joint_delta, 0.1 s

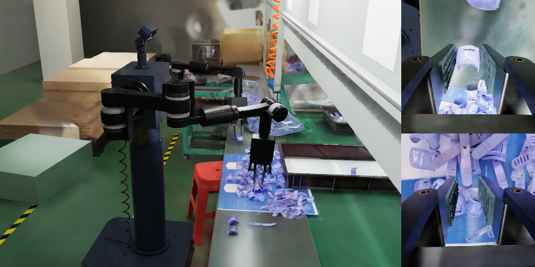R joints 0 77 -45 99 88 -56, 571 -170 73, -5 15 -99, 100 -4 -6, 23. L joints 5 6 -92 69 -79 65, 462 421 54, 6 -38 -92, 94 33 -7, 27. Torso joints 81. Base. Camera 541 -1768 856, -12 93 -34, 99 13 0

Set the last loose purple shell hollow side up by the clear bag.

R500547564486528493502 L500500500500500500494 B500500500
